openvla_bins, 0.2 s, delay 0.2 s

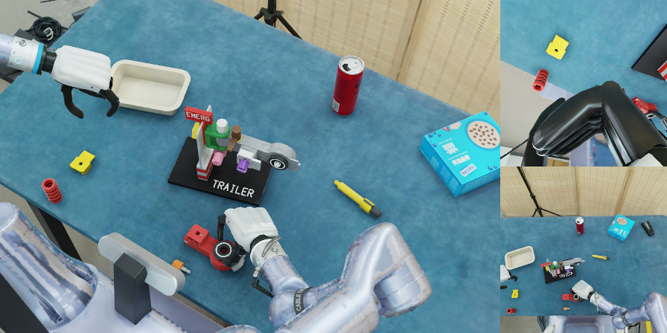R -51 162 1208, -70 50 51, -21 -83 52, 42, tips -25 91 118, -43 122 140, -31 76 72, -48 78 65, -63 79 55. L -307 -105 1226, 3 85 53, 100 -6 4, 45, tips 11 90 121, 31 125 141, 28 79 84, 44 75 72, 59 76 62. Camera 1135, 0 -55 -83

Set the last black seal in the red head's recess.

128 128 128 128 128 128 124 128 128 128 128 128 128 128 128 128 128 128 128 128 128 128 128 128 128 128 128 128 127 128 128 128 128 128 128 128 128 128 128 128 128 128 128 128
